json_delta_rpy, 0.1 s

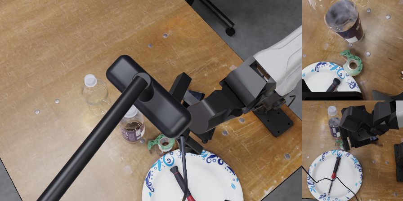R 253 -26 81, 43 -30 -85, -83 -49 -25, 68. Camera 456 94 821, -23 -33 -92, -81 58 0

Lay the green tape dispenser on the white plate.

{"arm": {"position": {"x": -3.5, "y": -5.9, "z": -0.5}, "rotation": {"roll": -0.3, "pitch": -1.1, "yaw": 1.8}}}
